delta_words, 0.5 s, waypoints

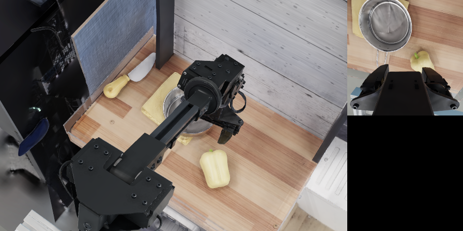R 51 772 372, -14 99 -5, 92 11 -38, 51. Camera 866, 0 89 45, 100 0 0

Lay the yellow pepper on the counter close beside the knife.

R right 16 down 34 near 41 tipaway 5 ccw 32 tipright 6
